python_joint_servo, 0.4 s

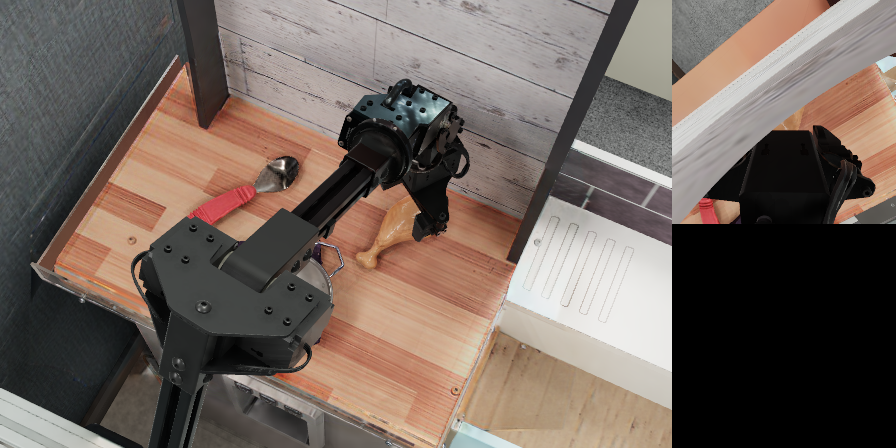R joints -6 28 0 0 60 29, 381 -36 64, -1 0 -100, -57 -82 1, 50. Camera 12 -147 869, 36 18 -91, 45 -89 0
arm.servo_j([-0.099, 0.483, -0.005, 0.003, 1.041, 0.510])
arm.gripper.move(0.050)

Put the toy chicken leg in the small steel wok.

arm.servo_j([-0.110, 0.506, -0.021, 0.002, 1.021, 0.501])
